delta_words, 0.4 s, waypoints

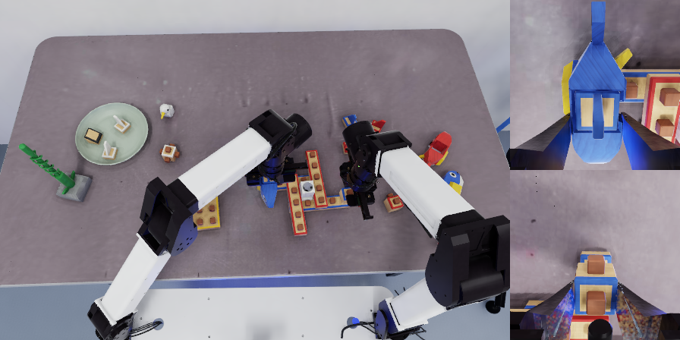R 240 805 295, 1 100 0, 11 0 -99, 31. L 42 803 324, 0 100 0, 99 0 11, 40. Camera 866, 1 91 41, 100 -1 0

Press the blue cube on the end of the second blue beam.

R left 1 down 5 near 1 tipaway 0 close 31 L left 3 down 15 near 4 tipnear 2 tipleft 1 close 40
